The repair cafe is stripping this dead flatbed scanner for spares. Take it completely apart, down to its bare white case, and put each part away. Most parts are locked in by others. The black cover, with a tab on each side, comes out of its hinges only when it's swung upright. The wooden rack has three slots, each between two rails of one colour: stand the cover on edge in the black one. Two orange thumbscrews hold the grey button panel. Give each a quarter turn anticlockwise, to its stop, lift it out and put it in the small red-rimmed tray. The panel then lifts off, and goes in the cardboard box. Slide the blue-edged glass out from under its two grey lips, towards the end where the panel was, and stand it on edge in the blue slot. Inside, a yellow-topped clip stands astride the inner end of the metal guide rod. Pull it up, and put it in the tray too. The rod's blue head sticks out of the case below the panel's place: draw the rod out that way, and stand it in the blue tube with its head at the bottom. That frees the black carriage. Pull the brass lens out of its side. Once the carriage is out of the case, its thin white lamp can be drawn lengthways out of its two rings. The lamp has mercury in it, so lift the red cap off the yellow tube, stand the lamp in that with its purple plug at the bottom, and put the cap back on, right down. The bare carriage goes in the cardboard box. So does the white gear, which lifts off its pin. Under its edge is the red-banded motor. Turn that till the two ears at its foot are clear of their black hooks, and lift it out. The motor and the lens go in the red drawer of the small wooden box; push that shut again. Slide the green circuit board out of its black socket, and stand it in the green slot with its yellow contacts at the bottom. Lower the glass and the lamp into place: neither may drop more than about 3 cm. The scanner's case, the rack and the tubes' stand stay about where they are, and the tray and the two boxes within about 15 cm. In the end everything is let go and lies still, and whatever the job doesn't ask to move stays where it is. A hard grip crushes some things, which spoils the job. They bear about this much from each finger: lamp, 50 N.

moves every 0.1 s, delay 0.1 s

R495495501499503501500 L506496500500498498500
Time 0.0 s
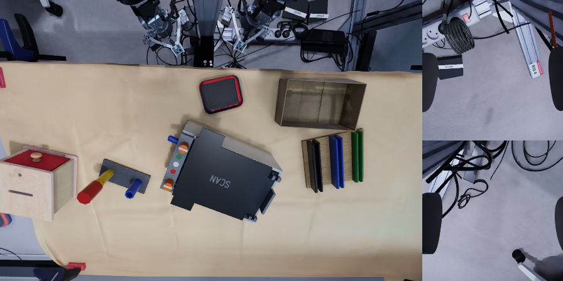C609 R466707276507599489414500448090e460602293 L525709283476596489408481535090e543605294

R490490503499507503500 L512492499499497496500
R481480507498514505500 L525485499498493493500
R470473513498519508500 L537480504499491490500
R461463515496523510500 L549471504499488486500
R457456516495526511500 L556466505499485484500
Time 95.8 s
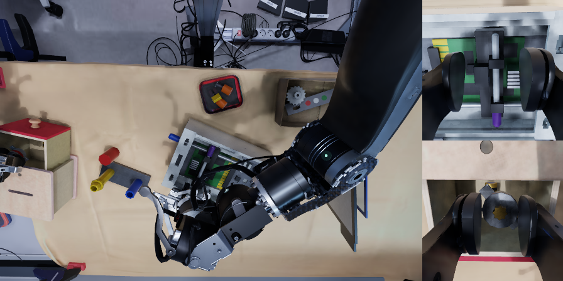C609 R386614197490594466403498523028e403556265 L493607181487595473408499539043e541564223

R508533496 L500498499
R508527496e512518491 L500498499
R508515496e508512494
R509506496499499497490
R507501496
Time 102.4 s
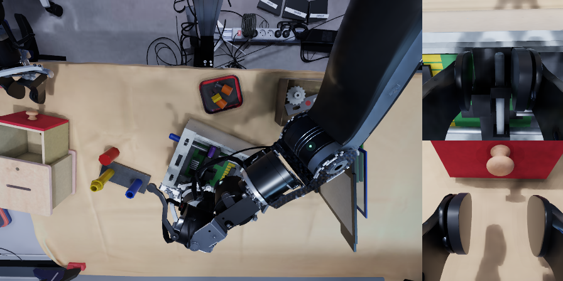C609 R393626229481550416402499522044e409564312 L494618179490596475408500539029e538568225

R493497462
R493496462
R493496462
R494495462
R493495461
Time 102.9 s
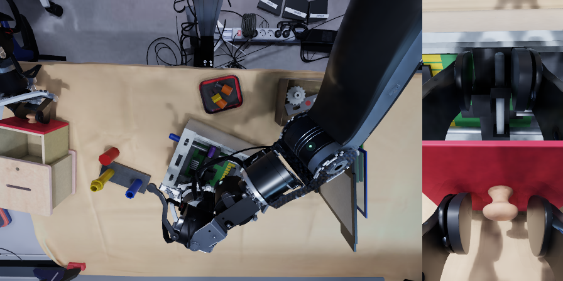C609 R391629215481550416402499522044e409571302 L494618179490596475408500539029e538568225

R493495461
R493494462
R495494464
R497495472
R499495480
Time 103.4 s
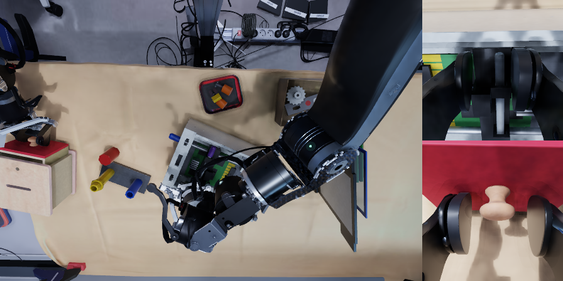C609 R387628201481550415402498521044e410576290 L494618179490596475408500539029e538568225

R500496487
R500497489
R501497492
R501497494
R501498496
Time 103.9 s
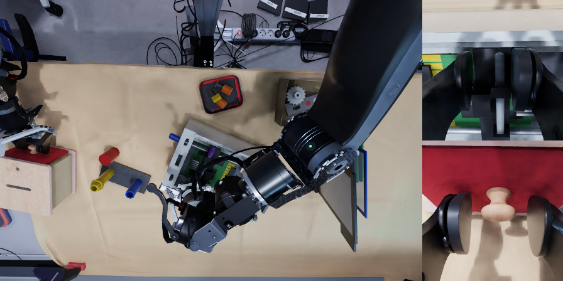C609 R386628197481549415402499522044e411577285 L494618179490596475408500539029e538568225

R501498497
R502498497
R502498497
R501498497
R501499498
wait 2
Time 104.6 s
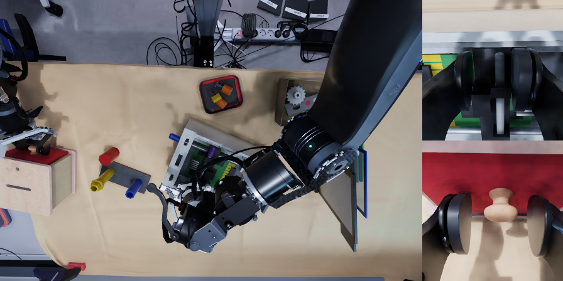C609 R387627196481548415402499521044e411577285 L494618179490596475408500539029e538568225

hold
R499499498
R499499496
R499498494499500499500
R499498494
R499498496
R500498497
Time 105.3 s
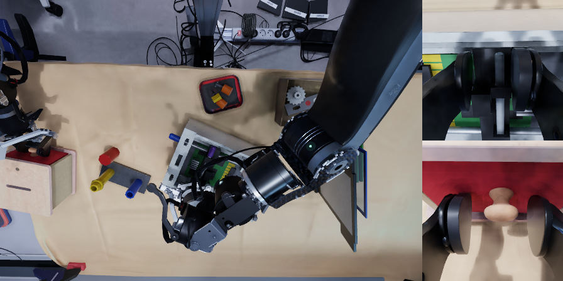C609 R386628195481549415402500521044e411577284 L494618179490596475408500539029e538568225

R500497497
R500497497
R500497498
R500497498
R500497498
R499498498
R500498499
R500498499
hold
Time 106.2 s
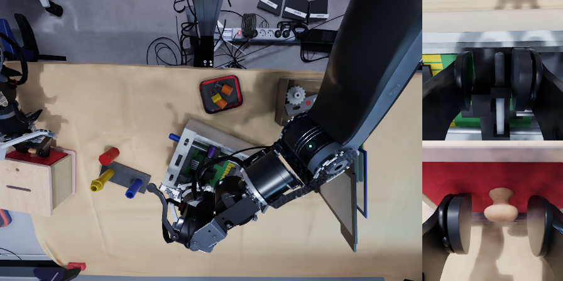C609 R386628194481549415402500521044e411577284 L494618179490596475408500539029e538568225

hold
R502496507
R503493515
R513491530501497503500
R520490544503495506500
R544495535506487513500
R558501521509481520500
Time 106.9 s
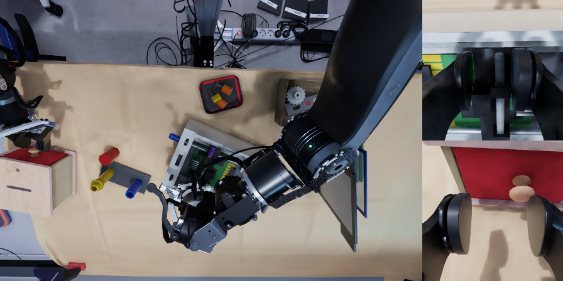C609 R394621202483544412401495516044e408573293 L494618179490596475408500539029e538568225

R570501509509477521495
R570501506508477521495
R570500505507477521494
R569497503506477521500
R568495502505477521495
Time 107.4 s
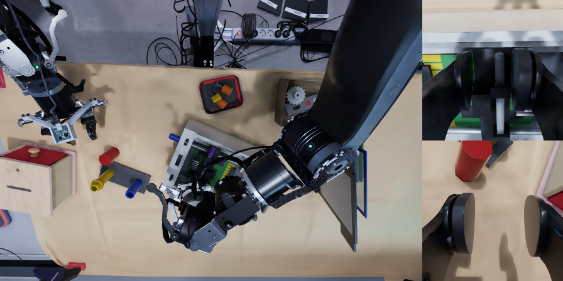C609 R428619206499550414412458476038e407571294 L494618179490596475408500539029e538568225

R568495502505478521500
R570495506504478521500
R571493508502478520500
R566493513500479518500
R562493516499480516500
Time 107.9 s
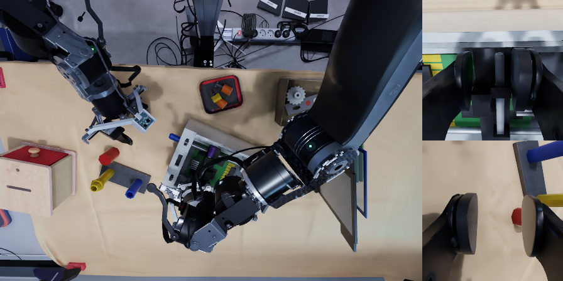C609 R461616210511558419452432445034e412579283 L494618179490596475408500539029e538568225

R545497515500486511500
R531498510500491506500
R512500505501497504500
R504502503
R498503501
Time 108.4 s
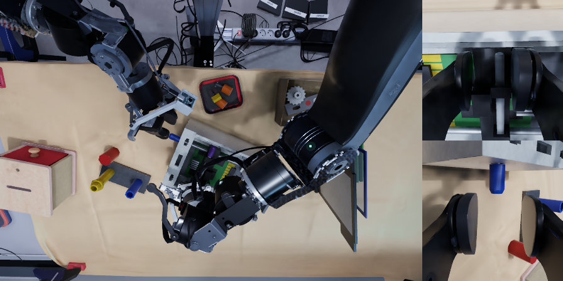C609 R478614214519559421473426438034e420586278 L494618179490596475408500539029e538568225

R498504502
R497504502
R497504502
R498503502
R499502501
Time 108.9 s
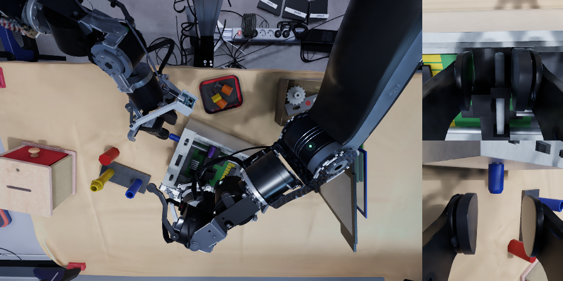C609 R477614214518559421473426439034e421587278 L494618179490596475408500539029e538568225

hold
hold
R501505497
R502508493
R503511489
R505510486
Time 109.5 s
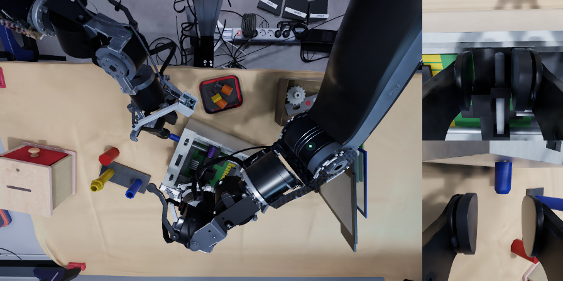C609 R477617213517560422474426438034e422587278 L494618179490596475408500539029e538568225

R505509486
R505508488
R503504492
R501501496
R501499498499499499466
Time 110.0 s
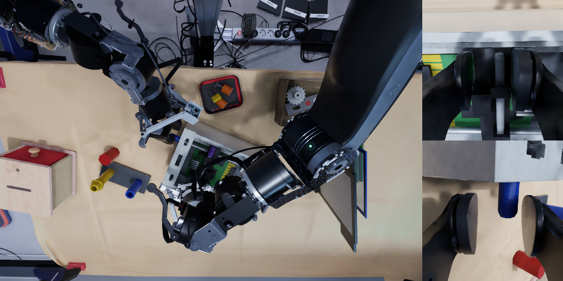C609 R479621209517560422474426438034e424589275 L494618179490596475408500539029e538568225

R501499499499500499466
R500499499499500499480
R500500500500500500487
R500500500500500500487
R500500500500500500487
R494500502
R488500505
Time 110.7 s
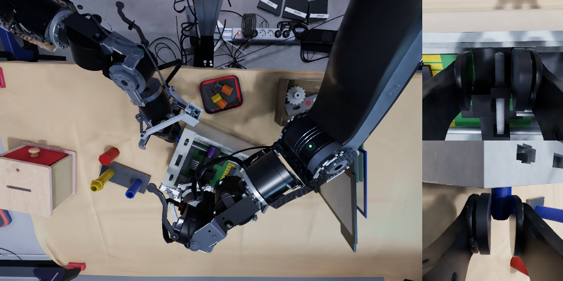C609 R479620208517559421473425439014e423588275 L494618179490596475408500539029e538568225

R479501510
R472501513
R468501515
R467501515
R467501515
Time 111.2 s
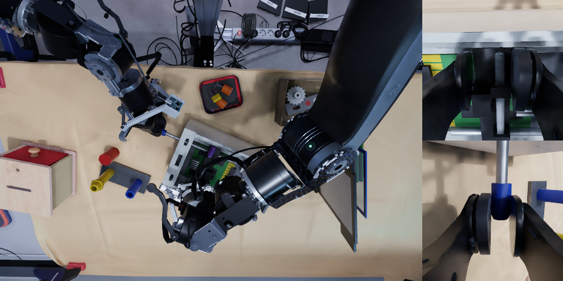C609 R469620212519558421473426439014e416582281 L494618179489596475408500539029e538568225

R466501514
R472501512
R477501510
R487500506
R493500503
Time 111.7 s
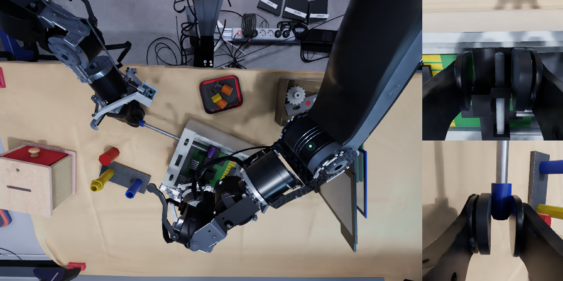C609 R458621217519558421473426439014e407572286 L494618179489596475408500539029e538568225

R497500501501500501514
R498500501501500500513
R498500500500500500511
R499499499
hold
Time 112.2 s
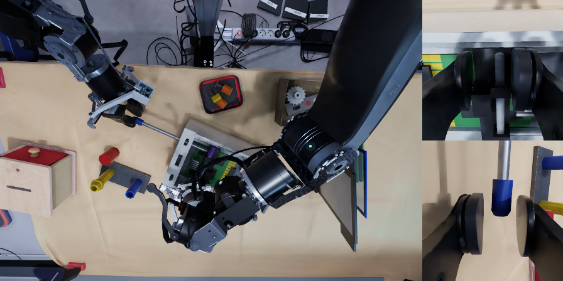C609 R457621218518560422473426438025e407572286 L494618179489596475408500539029e538568225

hold
R507499496501505504500
R514499493503509508500
R532497488504514509500
R541497485505517512500
R547495484504516509500
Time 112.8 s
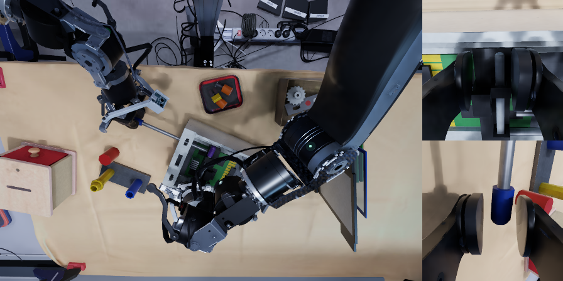C609 R458622216493566425476426437025e417583283 L494618179489596475408500539029e538568225

R544495484503514508500
R534497487502510506500
R527499492502509503500
R516503500503506500500e545513514
R510504503502503497500
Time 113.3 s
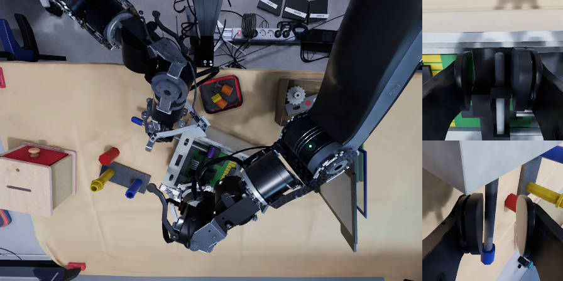C609 R472620210469565431476424439025e448601278 L494618179489596475408500539029e538568225

R505502502501500498474
R502501500500500500474
R502500500500500500487
R502501500500500500493
R501501500500499500493
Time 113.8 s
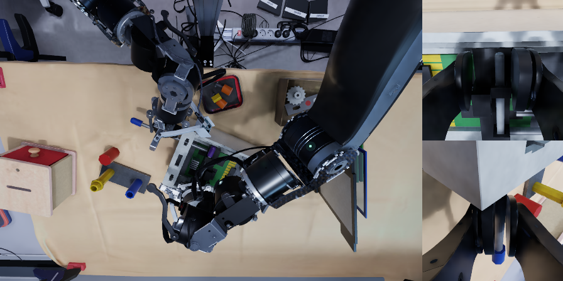C609 R473620210468566432474425439008e453602280 L494618179489596475408500539029e538568225

R501501500501499500493
R494500503
R489500506
R481501509
R477501510e488498522
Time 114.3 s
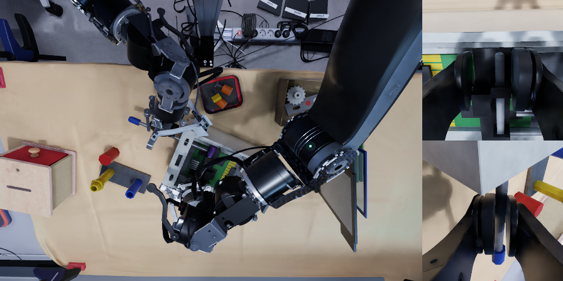C609 R471620212469567432474425439008e451602282 L494618179489596475408500539029e538568225

R474501512e488497524
R474501514
R473501513
R473501512
R473500512
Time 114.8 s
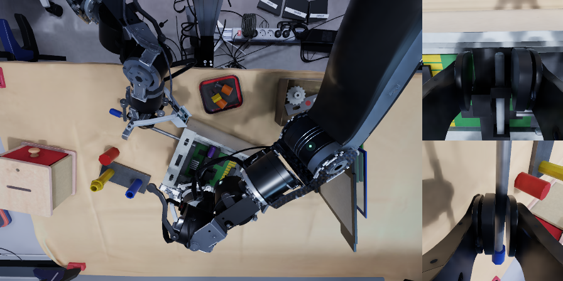C609 R460621216469567432473426439008e444600290 L494618179489596475408500539029e538568225

R473500512e481490518
R476500510e484491517
R480500509
R487499506
R495498502
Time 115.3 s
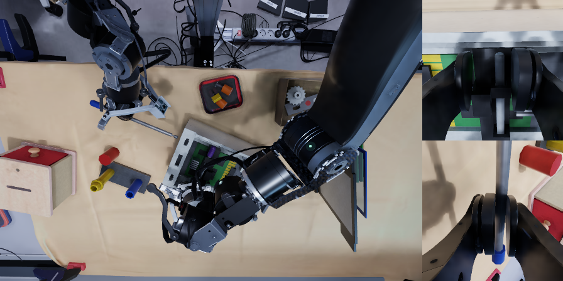C609 R450621221469567433474426438008e436596297 L494618179489596475408500539029e538568225

R499498499
R499498499
R499498499
R499498499
R500498499
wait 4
R499492500 L500497499
R498485501 L499495498
R497472495496502496493 L499489497
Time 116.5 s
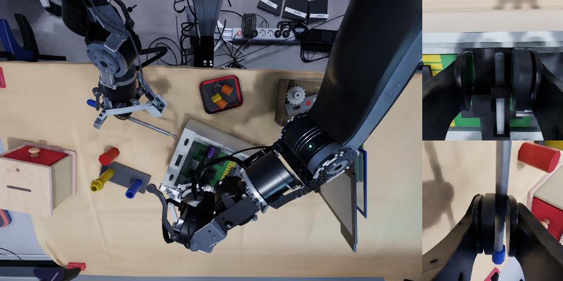C609 R450619221469568433474426438008e435595297 L494618179489596476408500539029e538567225

R497462488493503491493 L499483497
R498466472486505482493 L499479498
R499476460480506474493e493498488 L499475495
R498484457479507471493e495499491 L500474495
R495487458480507472493 L501474495
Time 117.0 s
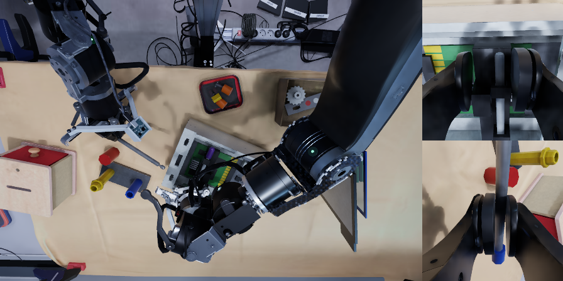C609 R450606210484560421447428456008e434596293 L493613180490597478408499539029e538565224

R496486457481507471493 L502471492498498503490
R497484457481507471493 L503469489498495505490
R499480454480507470493 L506474482498490511490
R499477453481507469493 L507481478499486515490
R499472450481506468493 L511488476500484516490e517496499
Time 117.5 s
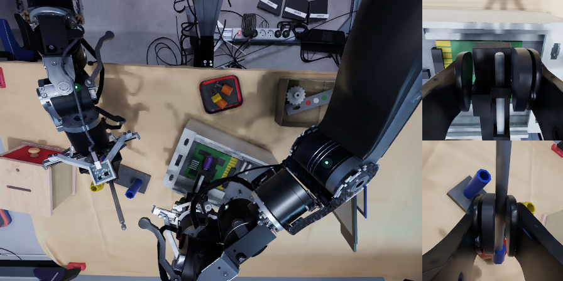C609 R448597189499533406412454485008e438598286 L493604177482596477406490532029e540561222

R499467448480505468493 L512492477501483516490e516498500
R499474453482504472493 L514491476500484515490
R500483459484504475493 L512490476500484516490
R502500476492502485493 L510491478501484516490
R503511490498500494493 L510494480502484516490
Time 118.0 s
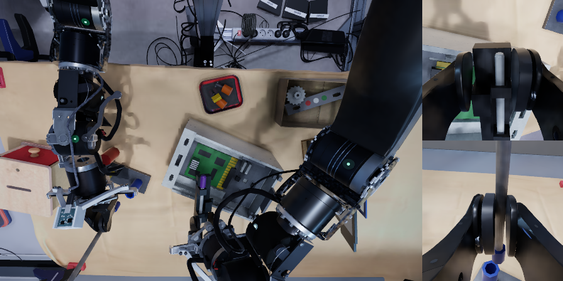C609 R447586168501504400400496499008e448600271 L496600166463588471407463506029e546562222

R503512498 L509493480501484516490
R502513500 L510493480501484516490
R503508500 L510493480501485517490e496510504
R503506500e495499502 L510493479501485517490e494510504
R503503500e495499501 L507495482501486515490
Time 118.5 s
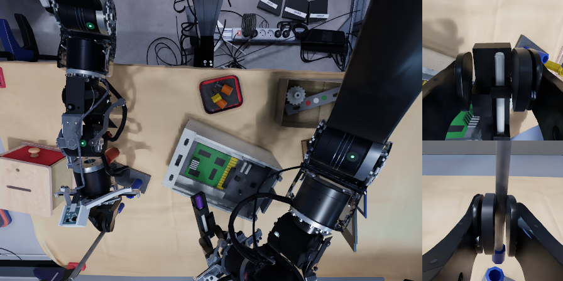C609 R447589166500502400400500500008e450600270 L501598156449577461423439482029e547566224

R505503500 L502494487501489513490
R502503500 L500494492500495508490
R503503500 L500495496500498503490
R502502500 L499495498
L498493498
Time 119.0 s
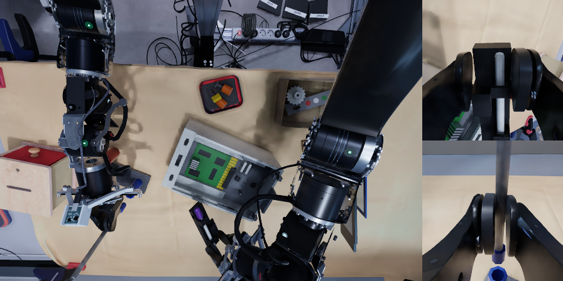C609 R448590166501503400400501499008e449600270 L503598153445570456434430471029e546568225

L499493498
L500493498
L500496498
L500497499
L500498499
